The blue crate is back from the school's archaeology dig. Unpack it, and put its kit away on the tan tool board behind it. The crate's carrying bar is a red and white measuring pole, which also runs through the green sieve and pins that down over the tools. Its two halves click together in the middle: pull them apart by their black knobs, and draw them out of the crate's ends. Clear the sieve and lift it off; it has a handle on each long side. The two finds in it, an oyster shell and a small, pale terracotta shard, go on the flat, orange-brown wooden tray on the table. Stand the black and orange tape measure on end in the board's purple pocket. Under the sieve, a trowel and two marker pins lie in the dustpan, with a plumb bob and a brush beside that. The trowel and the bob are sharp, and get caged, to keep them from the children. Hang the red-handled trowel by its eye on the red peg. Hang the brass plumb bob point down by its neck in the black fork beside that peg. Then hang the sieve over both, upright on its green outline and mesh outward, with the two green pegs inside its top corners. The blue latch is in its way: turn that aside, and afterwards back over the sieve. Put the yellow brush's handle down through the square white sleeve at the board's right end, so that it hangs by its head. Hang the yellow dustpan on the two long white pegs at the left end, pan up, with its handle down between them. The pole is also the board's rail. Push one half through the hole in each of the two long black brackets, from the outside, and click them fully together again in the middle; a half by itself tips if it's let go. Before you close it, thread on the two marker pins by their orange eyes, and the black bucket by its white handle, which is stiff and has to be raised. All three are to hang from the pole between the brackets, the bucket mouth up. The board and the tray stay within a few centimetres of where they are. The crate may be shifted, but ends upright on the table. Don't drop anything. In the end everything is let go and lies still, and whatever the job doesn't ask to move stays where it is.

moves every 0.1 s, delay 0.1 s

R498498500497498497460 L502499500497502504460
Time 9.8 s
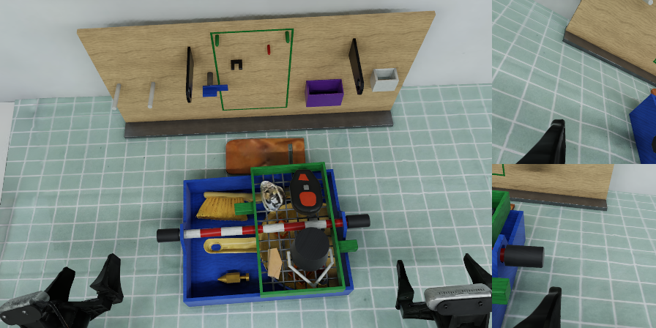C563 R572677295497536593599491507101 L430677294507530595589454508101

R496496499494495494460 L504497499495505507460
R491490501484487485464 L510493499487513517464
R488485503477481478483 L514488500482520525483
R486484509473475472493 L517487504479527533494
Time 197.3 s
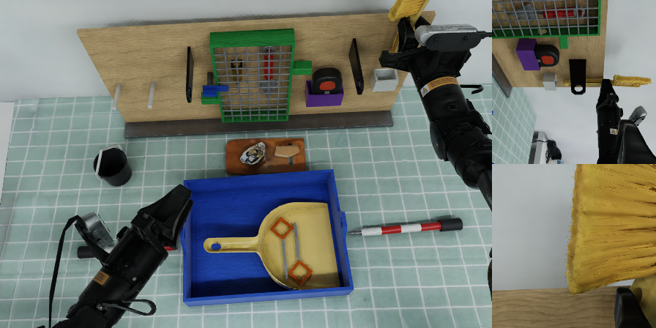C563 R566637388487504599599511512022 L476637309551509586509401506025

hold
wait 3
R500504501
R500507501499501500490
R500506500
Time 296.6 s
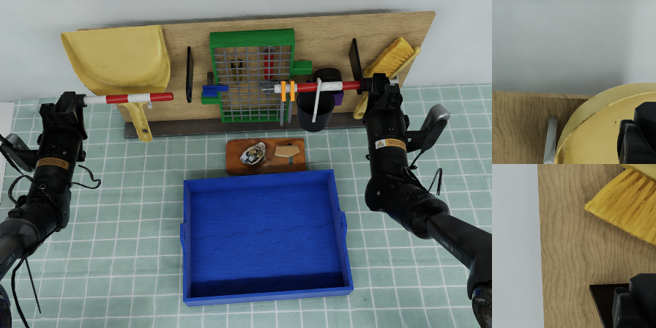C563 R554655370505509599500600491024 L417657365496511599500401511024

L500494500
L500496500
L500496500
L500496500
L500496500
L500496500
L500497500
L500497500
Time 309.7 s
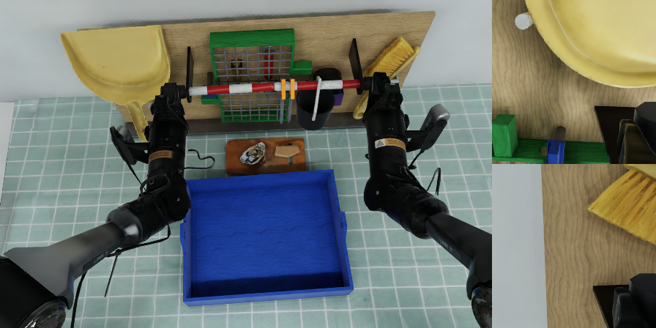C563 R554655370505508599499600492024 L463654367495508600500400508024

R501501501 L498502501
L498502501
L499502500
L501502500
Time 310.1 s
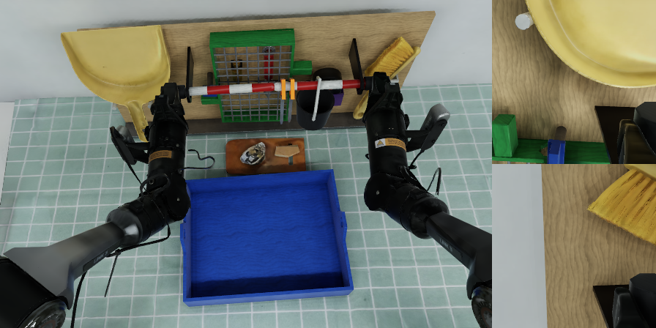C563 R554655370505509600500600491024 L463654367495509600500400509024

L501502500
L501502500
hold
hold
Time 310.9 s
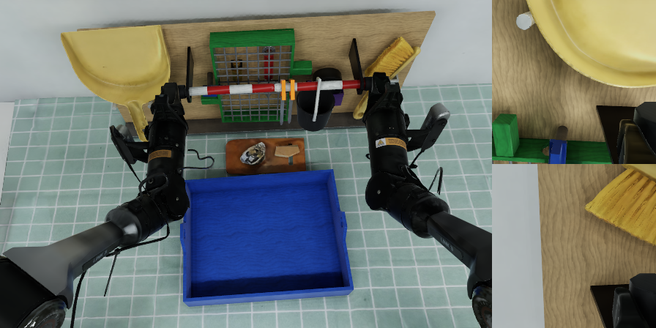C563 R554655371504510599500600491024 L463655367496509600501400509024

hold
hold
hold
hold
hold
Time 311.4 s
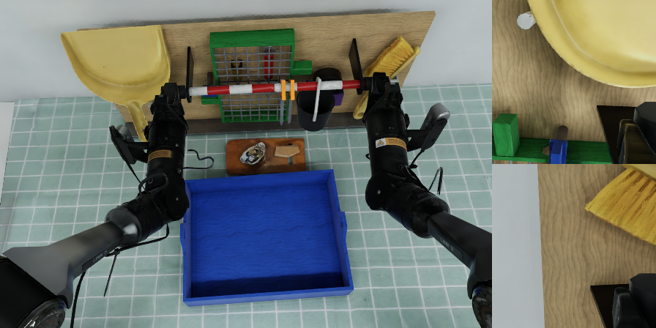C563 R554655371504510599500600490024 L463655367496509600500400509024

hold
hold
R500499499501501500529 L499500499500499500529
R500499499501501500529 L499500499500499500529
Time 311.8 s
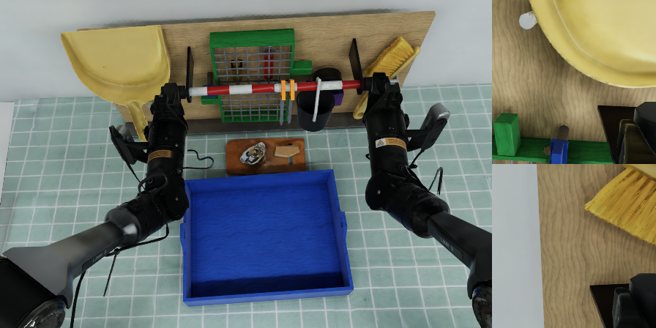C563 R554655371504510599499600490027 L463655367496509599500400509026

R501499500501501500522 L499500500500499501523
R502501500 L499500500500499501505
R503502500
R503502500
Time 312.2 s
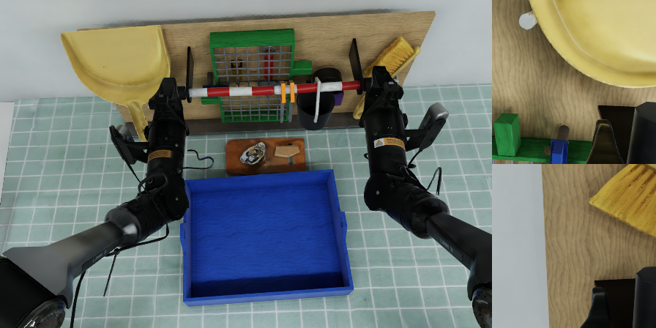C563 R553654370503509600499600491051 L463655367496509599500400509051

R503503500
R503503500
R503503500
R502502485 L500498485
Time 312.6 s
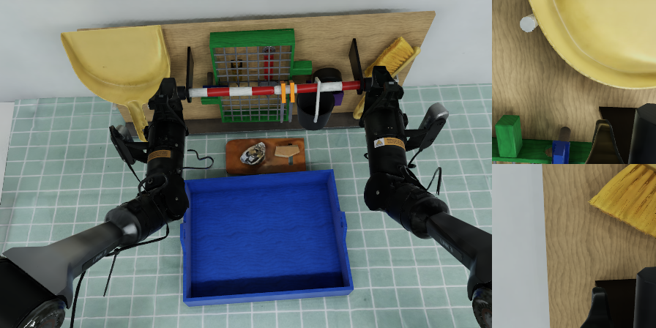C563 R553654370504509600499600492051 L462655367496510599501400510051

R502502471 L500497471
R501502453 L500496454
R502503444498502498500 L499495445
R503503437497502498500 L498494438
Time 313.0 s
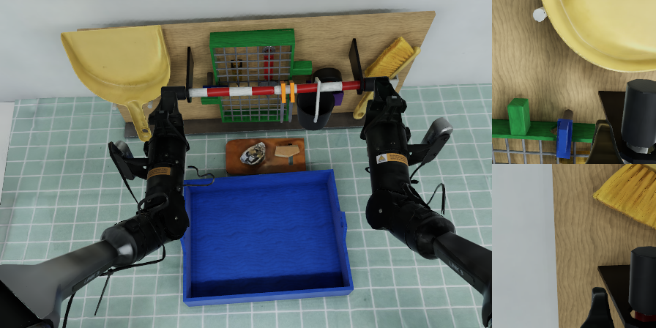C563 R553653363503507600498600493051 L464655359497510599501401510051

R504503434497502498500 L497495434500499499500
R505505448497502498500 L496496449
R506507464498503498500 L495497466
R506508482498503498500 L496498484
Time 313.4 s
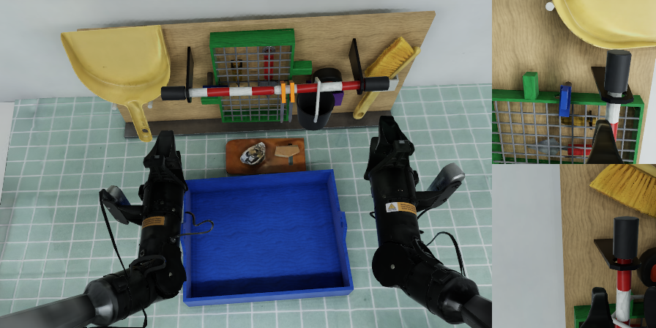C563 R551650341502507600497600493051 L464652338497510599500400510051

R505507492498502497500 L497499493
R505507497498502497500 L497500497
R504508498498501497500 L498500498
R504508498498501497500 L498499499
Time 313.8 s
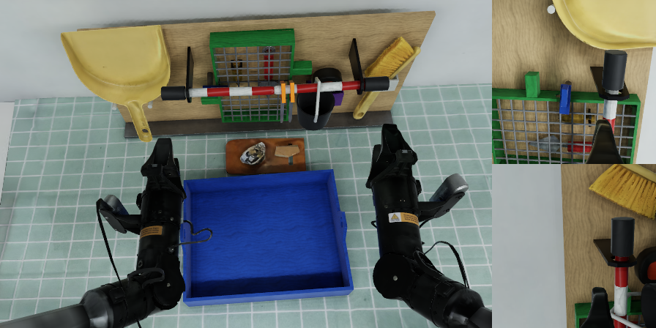C563 R552650339503507600497600493051 L464652335497510599500400510051

R504508498498501497500 L498499499
R504508498498501497500 L498499499
R504508498498501497500 L498499499
R504508498498501498500 L498500499
R503506499 L498500499
R502504500
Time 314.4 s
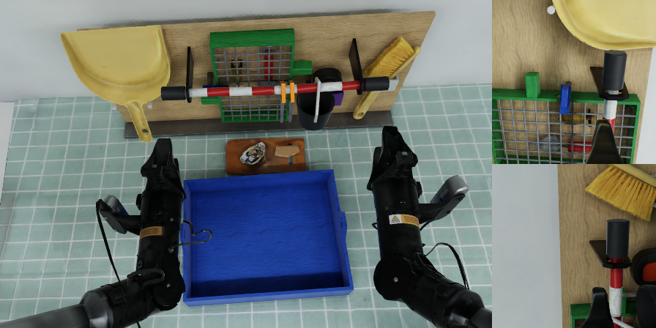C563 R552651338504508600498600492051 L464652335496510599500400510051

R502503500
R502503500
R502503500
R502503500
R502503500
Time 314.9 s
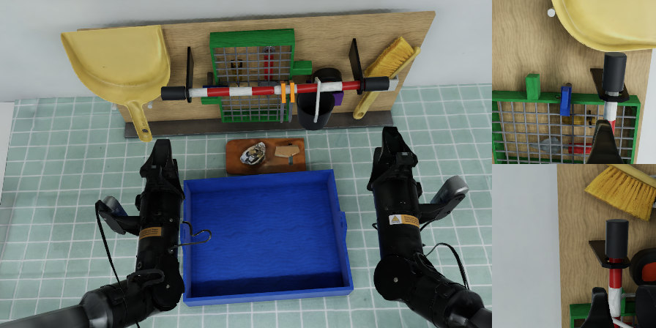C563 R552651338504508600499600492051 L463652335496510599501400510051

R502503500
R501503500
R501502500
hold
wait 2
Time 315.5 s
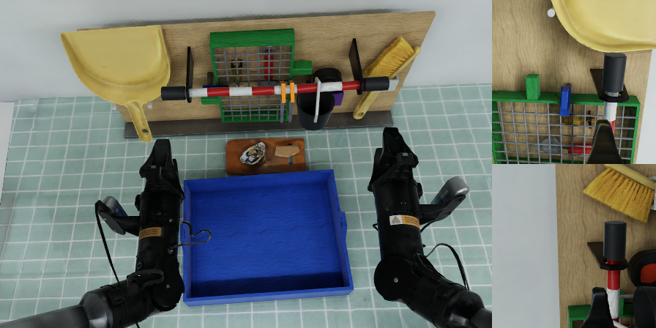C563 R553652338504508600499600492051 L463652335496510599500400510051

hold
hold
hold
hold
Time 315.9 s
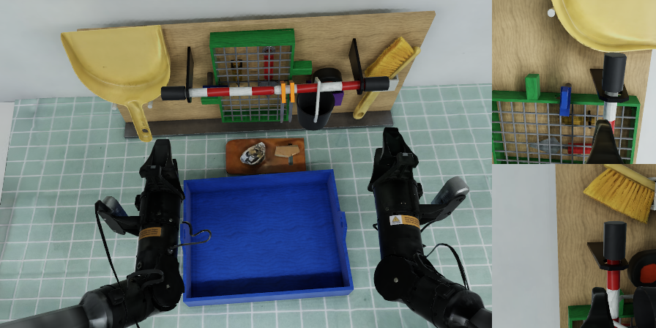C563 R553652338504508600499600492051 L463652335496510599500400510051

hold
hold
hold
hold
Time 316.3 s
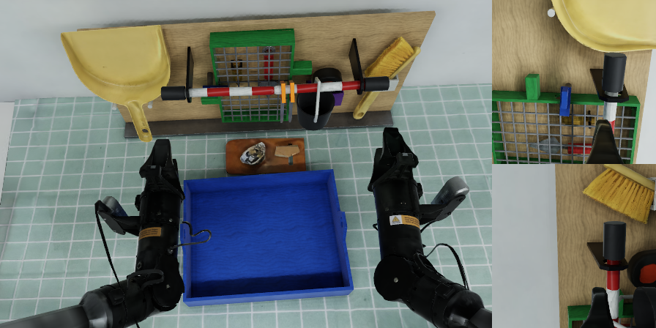C563 R553652338504508600499600492051 L463652335496510599500400510051

hold
hold
hold
hold
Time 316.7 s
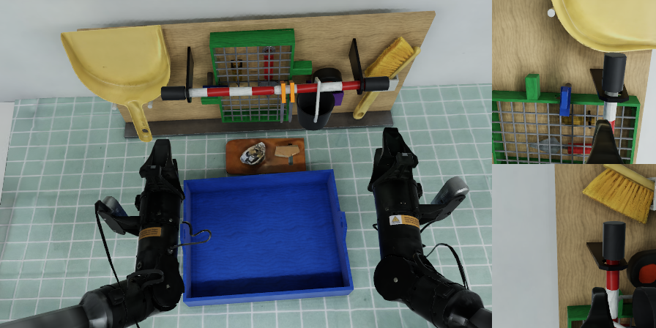C563 R553652338504508600499600492051 L463652335496510599500400510051

done
